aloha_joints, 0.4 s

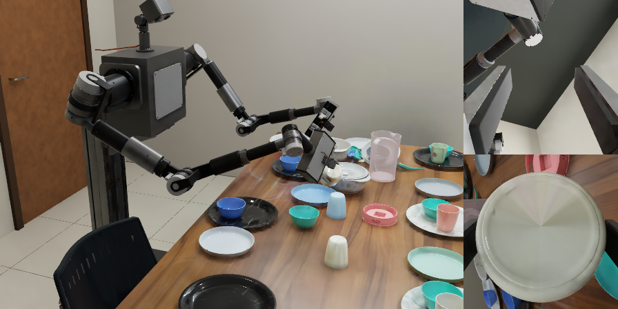R joints 152 -93 -101 -51 45 78 39, 718 -33 251, 37 66 -65, -24 -61 -75, 64. L joints -128 -91 100 -70 -103 76 -45, 637 84 387, 2 -98 19, 49 18 85, 35. Camera 946 -1679 907, -32 88 -34, 94 34 0
[-2.231, -1.591, 1.737, -1.222, -1.791, 1.331, -0.791, 0.42, 2.653, -1.627, -1.767, -0.897, 0.781, 1.367, 0.687, 0.78]

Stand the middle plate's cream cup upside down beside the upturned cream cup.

[-2.231, -1.591, 1.737, -1.222, -1.791, 1.331, -0.791, 0.43, 2.574, -1.601, -2.030, -0.947, 0.527, 1.206, 0.289, 0.55]
